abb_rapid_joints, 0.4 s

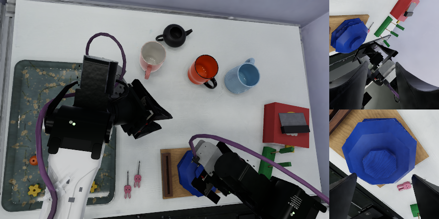R joints 50 91 75 -56 1 0, 204 -64 121, 20 23 -95, 77 -63 1, 82. L joints -10 102 93 -56 45 -56, 351 105 220, 17 -74 -65, 52 -49 70, 41. Camera 300 200 708, 15 -21 -97, -2 -98 21
T_ROB_R: MoveAbsJ [50.2,91.5,74.6,-55.6,0.7,-0.4], vmax, fine, tool0;
T_ROB_R: g_MoveTo 82.4;
T_ROB_L: MoveAbsJ [-9.7,102.2,92.8,-56.2,44.6,-56.3], vmax, fine, tool0;
T_ROB_L: g_MoveTo 40.9;

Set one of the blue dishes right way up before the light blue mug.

T_ROB_R: MoveAbsJ [51.3,93.2,76.7,-59.0,-0.7,-3.4], vmax, fine, tool0;
T_ROB_L: MoveAbsJ [-14.8,121.0,107.2,-62.6,73.2,-75.3], vmax, fine, tool0;
T_ROB_L: g_MoveTo 40.0;
